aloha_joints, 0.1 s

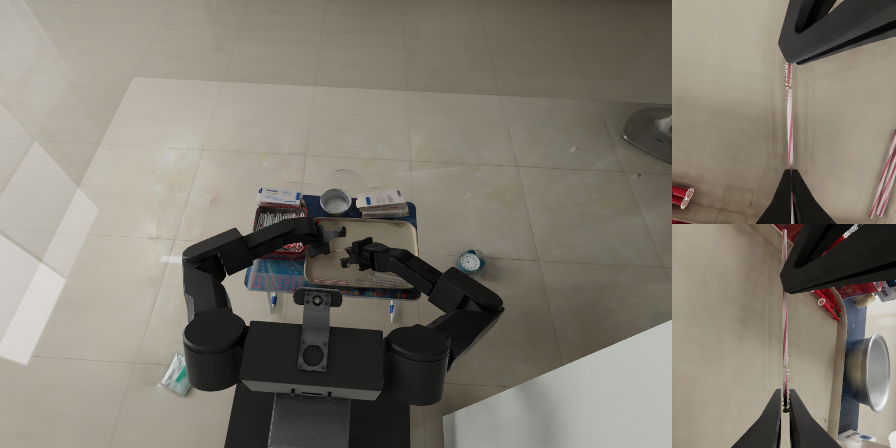R joints -43 37 68 -94 9 28 13, 454 -61 52, 47 63 -62, 68 19 71, 5. L joints 54 -24 -74 83 56 -20 -66, 441 20 54, 8 -33 -94, -97 -24 0, 1. Camera -180 -43 1248, 52 2 -85, 7 -100 1
[0.938, -0.419, -1.284, 1.457, 0.979, -0.350, -1.157, 0.01, -0.744, 0.642, 1.192, -1.638, 0.154, 0.495, 0.229, 0.05]

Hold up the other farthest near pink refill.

[0.935, -0.423, -1.282, 1.462, 0.978, -0.346, -1.159, 0.00, -0.742, 0.626, 1.193, -1.639, 0.143, 0.500, 0.240, 0.00]
